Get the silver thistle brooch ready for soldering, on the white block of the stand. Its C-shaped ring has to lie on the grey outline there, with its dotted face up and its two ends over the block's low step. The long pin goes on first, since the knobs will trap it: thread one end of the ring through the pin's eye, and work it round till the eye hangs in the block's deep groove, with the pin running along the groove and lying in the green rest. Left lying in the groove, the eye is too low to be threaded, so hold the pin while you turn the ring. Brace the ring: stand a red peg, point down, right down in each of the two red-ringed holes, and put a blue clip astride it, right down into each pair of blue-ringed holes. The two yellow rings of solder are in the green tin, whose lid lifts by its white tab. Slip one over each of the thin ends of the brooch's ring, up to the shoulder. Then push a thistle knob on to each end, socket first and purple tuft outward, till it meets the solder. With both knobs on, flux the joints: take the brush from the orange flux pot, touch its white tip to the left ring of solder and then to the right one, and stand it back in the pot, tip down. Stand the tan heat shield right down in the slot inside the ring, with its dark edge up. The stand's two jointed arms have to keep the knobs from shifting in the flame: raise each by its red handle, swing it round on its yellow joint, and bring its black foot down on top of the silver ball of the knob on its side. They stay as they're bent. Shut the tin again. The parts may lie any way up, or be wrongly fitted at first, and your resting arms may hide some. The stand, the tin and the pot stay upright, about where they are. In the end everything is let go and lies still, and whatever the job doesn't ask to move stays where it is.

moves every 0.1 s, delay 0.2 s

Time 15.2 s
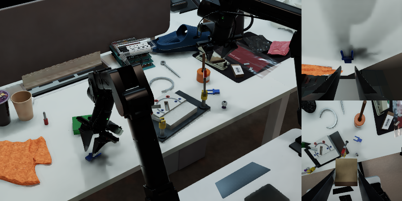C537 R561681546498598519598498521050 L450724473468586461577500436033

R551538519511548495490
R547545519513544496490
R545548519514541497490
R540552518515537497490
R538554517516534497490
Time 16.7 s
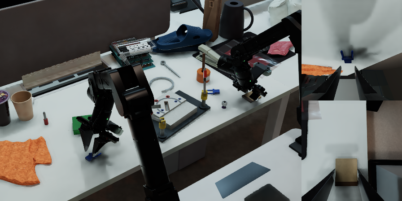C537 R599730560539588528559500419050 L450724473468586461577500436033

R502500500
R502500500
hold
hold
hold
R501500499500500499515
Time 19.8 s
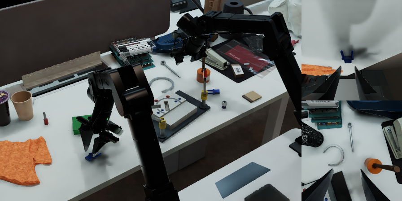C537 R527710583471587541585503553063 L450724473468586461577500436033

R476527510508489504500
R484507508506494504500
R490497506505498503500
R494492504503499503500
R494492504503500503500
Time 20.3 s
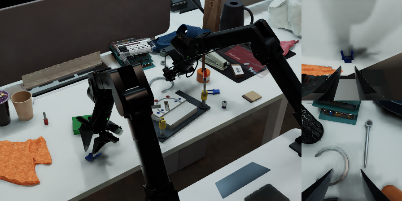C537 R520725585464584542576500565063 L450724473468586461577500436033

R495492504503500502500
R495492504503500502500
R496493503
R497495503
R499496502
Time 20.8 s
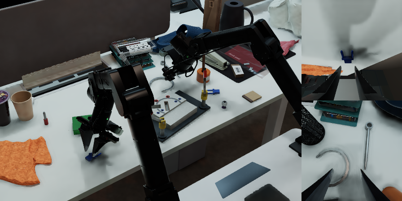C537 R519724586463582543576500566063 L450724473468586461577500436033

R500497501
R500498500
hold
R500499500500500500460
R500499500500500500460
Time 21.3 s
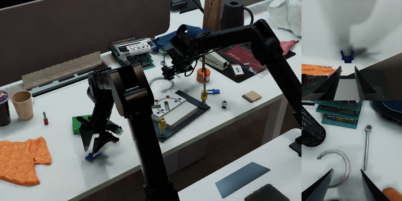C537 R519724586463582544576499565063 L450724473468586461577500436033

R500499500500500500470
R500499500500500500489
hold
hold
hold
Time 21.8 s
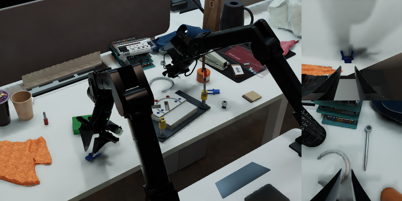C537 R519724586463582544576499565021 L450724473468586461577500436033

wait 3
R500506502
R499512503
R498517505
R498522506500501500500
R499517504
R500509503
R500505502
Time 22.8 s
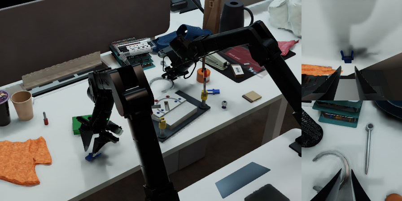C537 R518728587463582544576499565021 L450724473468586461577500436033

R501506501
R501506501
R501506501
R502506501
R501504500
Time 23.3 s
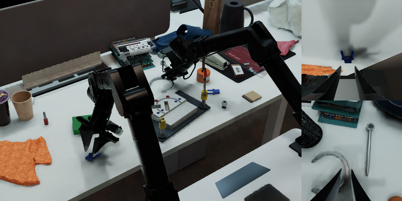C537 R518728588462581545576499565021 L450724473468586461577500436033

hold
hold
hold
hold
R500500500499500500479 L504491505507492503488
R500500500499500500479 L508481511514484506488
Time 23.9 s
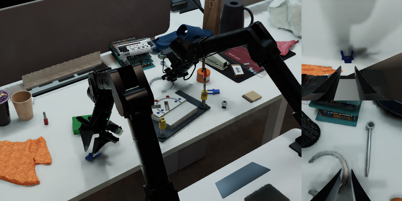C537 R518729588463581544576499565021 L450724473468586461577500436033

R500500500500500500491 L513470518524474508493
R500500499500500500493 L516465521529468509500
R500500499500500500493 L518464523532464507500
R500500500500500500493 L518466524533463505500
R500494499 L518468525534462502500
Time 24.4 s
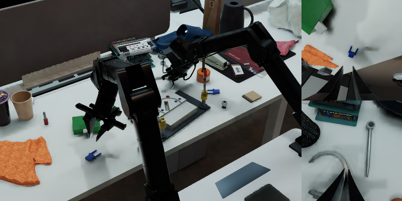C537 R518729588463582544576499565007 L455710481467592481592528473022

R501487499 L517468527535461500500
R501482499 L517470528535462497500
R499478499500500501493 L517471528535462494500
R494472488490495508493 L517473529535463491500
R491470476480491513493 L517474529535464488500
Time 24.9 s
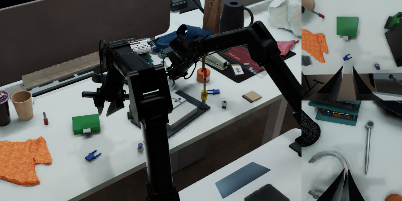C537 R519726587464582544576499565007 L464695493469594511587524542022

R487464462468487519493 L517477530535465485500
R486461455462485521493 L517477530535466483500
R487460449458484522493 L518479531534468479500
R487461447456485522493 L518480532535469477500
R487465445455485521493 L518482532534471473500
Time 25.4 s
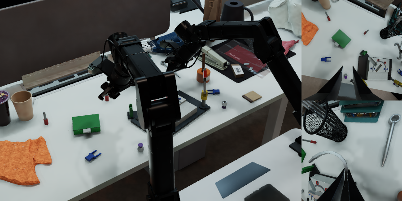C537 R513710573438578498559548565007 L472684506474586544552475581022

R488465447455485520493 L518481532534472471500
R491468459463488517493 L517483532533475468500
R494472468471491514493 L518484533533477467500
R497481482484495508493 L518486533531480464500
R498488491493497505493 L520486533531483462500
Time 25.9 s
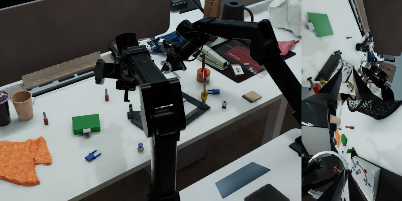C537 R509697554426543449531590530007 L480678518483567572495427568022

R499493495497498503493 L520488533530486460500
R499493496498498503493 L520489533529488458500
R499493497498498503493 L520491533527492456500
R500494497498498503493 L521495532525495455500
R500496497 L520496530522498458500
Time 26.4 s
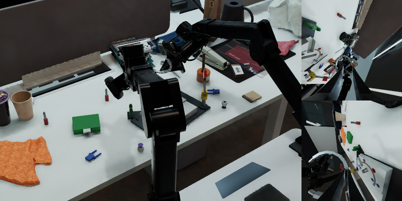C537 R508694552425538445528592525007 L488676531496540592435429528022

R500499498 L518497529520500462500
L512496529514501476500
L508496529508501489500
L504492519505501497500
L502493508504501499500
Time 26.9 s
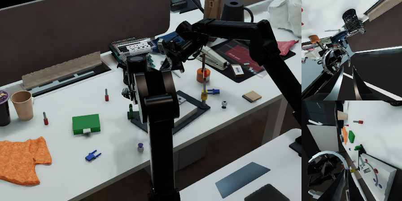C537 R508694551425536444527593524007 L494679544507519598408462514022

L500494503503500500500
L500495503503500500500
L500495503
L500495502503501500500
L501495502
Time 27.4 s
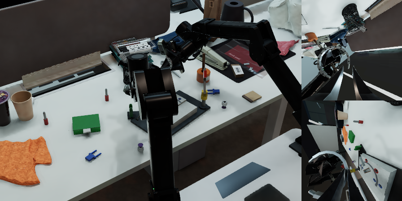C537 R508694551425536444526593524007 L494678546507517598408463513022

L501497501
hold
hold
hold
hold
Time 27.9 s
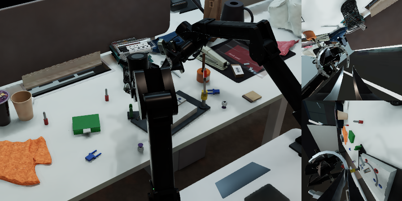C537 R508694551425536444526593524007 L494677546508515599408462513022

L501502510500499499500
L502504520
L502504523
L502503520500499499500
L500502511
L500502504
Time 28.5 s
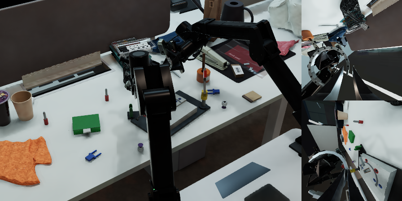C537 R508694551425536444526593524007 L495678554508514599408463513022

hold
hold
L500502500
L500502500
hold
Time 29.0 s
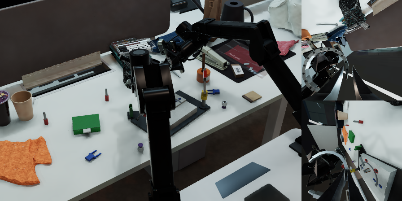C537 R508694551425536444526593524007 L495678555507514599408464512022

hold
hold
hold
L500500500500500500478
L500500500500500500478
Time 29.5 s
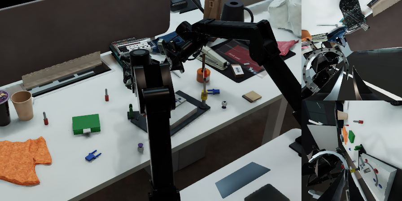C537 R508694551425536444526593524007 L495679555507515599408464512022

L500500500500500500490
L500500500500500500494
L499500500500500500494
L500500500500500500494
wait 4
R500500500500500499514
R500500500500500499513
R501500500500500500511
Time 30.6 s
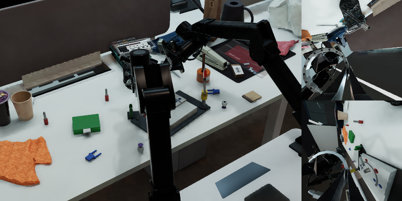C537 R508693551425536444526593524009 L495679555507515599408464512007

hold
hold
hold
hold
R510493509502501499500
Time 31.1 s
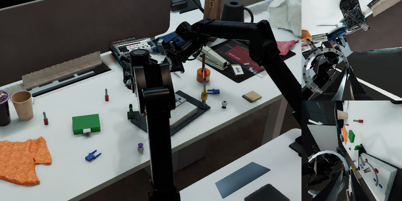C537 R508694551426536444527593524019 L495679555507515599408464512007

R521488518
R521485530515504496500 L499499491
R517487537527508493500 L499498483500501501494
R509498539537511493500 L503500483498504512494
R506505539540512495500 L507502488497507523494
R505518552537515485500 L513512489493511535494
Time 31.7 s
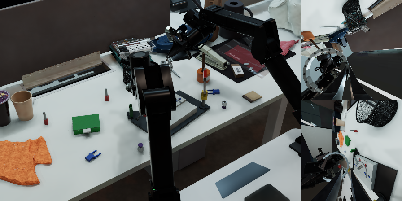C537 R515688564424553462534582547019 L495679551508517598409461514007

R506527561532519475500 L517518488491515542494
R510540563533524474500 L518518487491519545494
R514551561536526477500 L517517488492521546494
R510552561537525483500 L517516488494523545494
R506544560537523489500 L518516488494525544494
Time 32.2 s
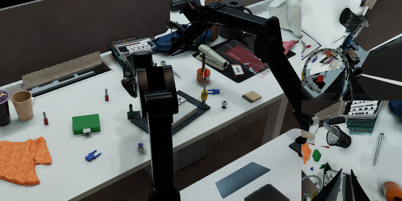C537 R519706588444581518568533566019 L502686546514536592452421538007

R504535546528518494500 L517516487495527543494
R504533533519514495500 L517516487495529542494
R503516518510508498500 L517517487496531541494
R501503509506504499500 L517517487496532540494
R500497505504502500500 L517520486496534538494
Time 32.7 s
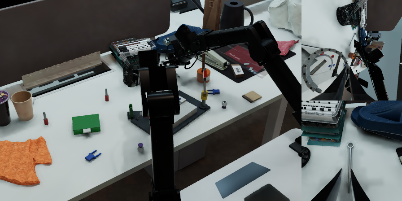C537 R521724606462573556583501555019 L511693541521555581527417549007

R501498504503502500500 L517521486496535537494
R502499503502502500500 L516520486497537535494
R502499503502502499500 L516520486498538534494
R501498502 L515519486498540532494
R500498501 L516519486498541530494
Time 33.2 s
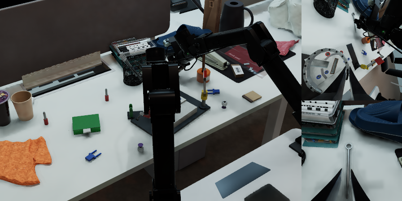C537 R521724606462572558584500555019 L520702535526572564585451520007

R500499501 L516519485499542528494
L516520484499543527494
L514518486499539522494
L511517488499535519494
L506521491499522511494
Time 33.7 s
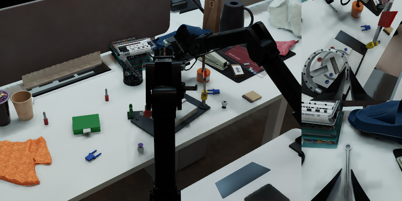C537 R521723607463571559584499554019 L527711529529584546592489462007

L503525494499511506494
L500518496499504502494
L500508499
hold
hold
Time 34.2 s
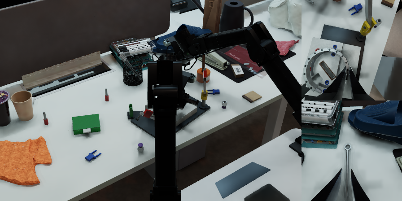C537 R521723607463571559584499554019 L528718527529587539583498445007

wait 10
R498506502 L500504499
R497513504 L500508499499500502494
R496518505 L500507500
R496520505 L499504501
R496511504
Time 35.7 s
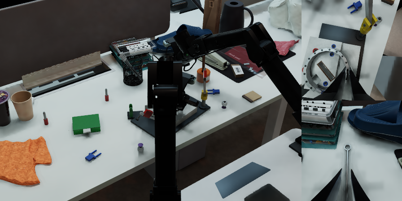C537 R520727608463571560584499554019 L528720526528588538583497444007

R497504502
R498501501
hold
hold
R499502500
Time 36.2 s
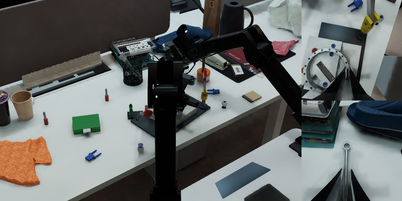C537 R520729609463571560584499554019 L528720526528588538583498444007

hold
hold
hold
hold
hold
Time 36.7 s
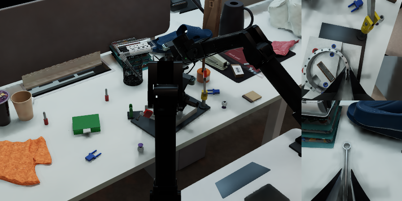C537 R520730609463571560584499554019 L528720526527588538583498444007

R500500500499500500480 L500500499500500500516
R500500500499500500480 L500500499500500500516
R500501499499500500491 L500500500500500500513
R500502498499500500492
R500501499500500500492
R500501499500500500492
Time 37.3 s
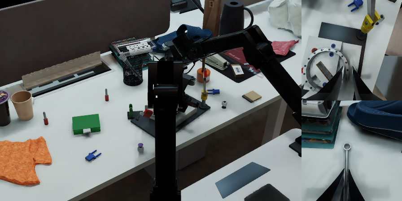C537 R520729609463571559584499554008 L528721526527588538583498444022

hold
hold
hold
L497489498500499499500
L495478496
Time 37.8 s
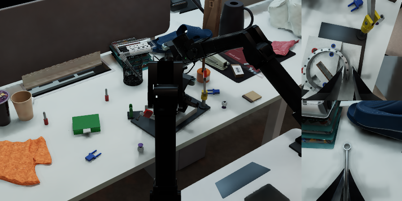C537 R519729609462571560584499554008 L528721526527588538583498444022

R501491499 L481473499499487492500
R501481498 L469474503498477486500
R503466492499499501492 L456478506497467480500
R502452488500497503492 L454476508497463476500
R502438479500495506492 L454474510498462474500
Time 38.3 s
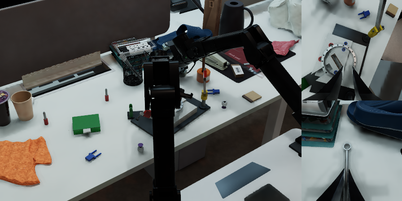C537 R521727607464573558584499555008 L518711527529585543593486466022

R502433471499494507492 L453473511499462473500
R496434462497490509492 L452472511499463472500
R490436457497488510492 L451472512500463471500
R483445450495485512492 L450472512500464470500
R478451446494483513492 L450474511500465469500
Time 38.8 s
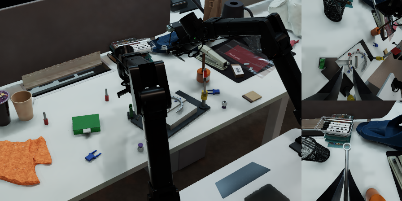C537 R520697593449570550576509564008 L494700533529575560583449523022

R470459442493480514492 L454477512501469471500
R465464441493479515492 L459481512501472472500
R458477440492477515492 L479495517501483482500
R453485442492477516492 L496507521501492490500
R449502449492477516492 L504509515501498496500
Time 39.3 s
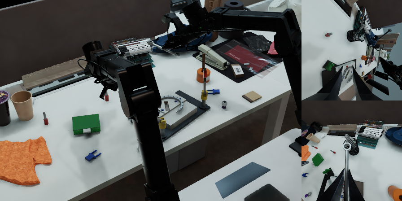C537 R506681566425561523550531581008 L472691539525563574539424552022

R446518454492478514492 L502502507
R451536470494483511492 L498496502
R456542482496487509492 L498498501
R466532494499491508492 L498498501
R475523498500494507492 L498498501
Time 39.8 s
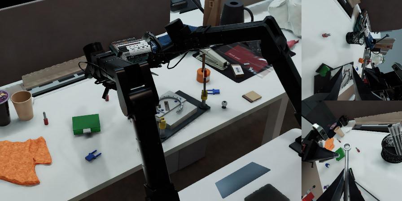C537 R484695546413549491518547586008 L474693542526562574536423552022

R485504499501497506492 L498498500
R492494500501498505492
R495489501501499504492
R496491501501499504492
R497493501500499503492
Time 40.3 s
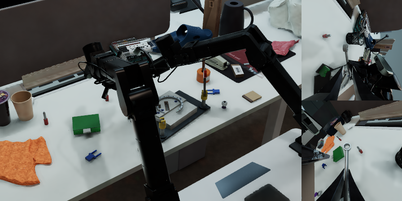C537 R479703545412546487513549586008 L474693543526562574535422552022

R498494501
R499495501
R499497501
R499498501
hold
